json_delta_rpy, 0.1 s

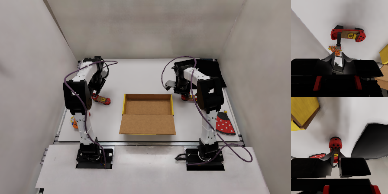R 391 -255 44, 3 -8 -100, 99 -14 5, 8. L 358 356 112, -1 30 -95, -26 -92 -29, 25. Camera -209 2 946, 54 2 -84, 1 -100 -2

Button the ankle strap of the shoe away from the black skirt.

{"right": {"position": {"x": 0.0, "y": 0.1, "z": 0.3}}, "left": {"grip": 0.30}}
